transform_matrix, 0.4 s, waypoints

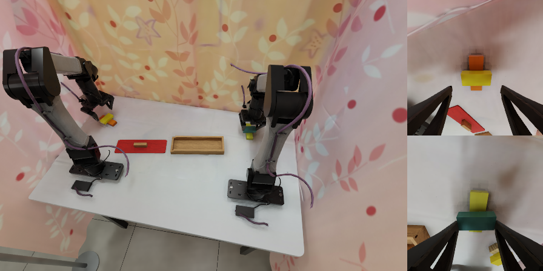R 295 -287 39, -1 0 -100, 19 -98 0, 59. L 262 399 62, 0 1 -100, 94 -33 -1, 80. Camera -277 -162 707, 60 9 -80, 15 -99 0
right matrix: 0.981 0.195 -0.007 0.295 0.195 -0.981 0.002 -0.287 -0.006 -0.003 -1.000 0.039; gripper: 0.059
left matrix: 0.333 0.943 -0.004 0.262 0.943 -0.333 0.006 0.399 0.005 -0.006 -1.000 0.062; gripper: 0.080

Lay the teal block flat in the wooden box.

right matrix: 0.983 0.185 -0.002 0.271 0.185 -0.983 0.003 -0.243 -0.002 -0.003 -1.000 0.073; gripper: 0.047
left matrix: 0.337 0.941 -0.002 0.262 0.941 -0.337 0.004 0.398 0.003 -0.003 -1.000 0.050; gripper: 0.081
